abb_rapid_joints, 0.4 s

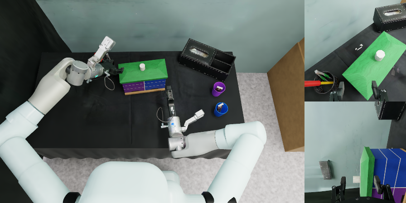R joints 77 37 -128 -111 -137 -54 80, 490 -119 190, 99 13 0, 0 1 -100, 59. L joints -88 47 86 -86 -88 46 1, 595 132 263, 56 -43 -71, -61 -79 -1, 59. Camera 46 -43 1177, 37 0 -93, 0 -100 -1
T_ROB_R: MoveAbsJ [76.9,37.4,-127.5,-110.6,-136.7,-54.5,79.5], vmax, fine, tool0;
T_ROB_R: g_MoveTo 59.2;
T_ROB_L: MoveAbsJ [-87.9,46.5,86.4,-86.0,-87.7,45.6,1.2], vmax, fine, tool0;
T_ROB_L: g_MoveTo 59.2;

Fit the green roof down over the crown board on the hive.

T_ROB_R: g_MoveTo 60.3;
T_ROB_L: MoveAbsJ [-88.0,49.3,85.3,-86.1,-85.5,46.5,-2.3], vmax, fine, tool0;
T_ROB_L: g_MoveTo 60.3;
